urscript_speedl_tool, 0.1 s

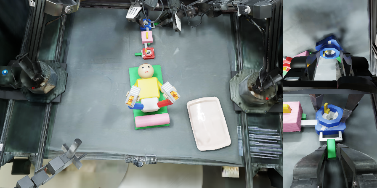R 95 895 623, -87 49 -4, -6 -1 100, 13. L 30 878 620, 44 87 -23, 46 0 89, 43. Camera 909, 1 96 28, 100 -1 0

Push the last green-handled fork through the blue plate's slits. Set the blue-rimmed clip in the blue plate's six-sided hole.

speedl(in_tool([0.013, 0.003, 0.024, 0.00, 0.00, 0.00]), a=5) # right
rq_move(255) # right
speedl(in_tool([0.000, 0.000, 0.000, 0.00, 0.00, 0.00]), a=5) # left
rq_move(255) # left
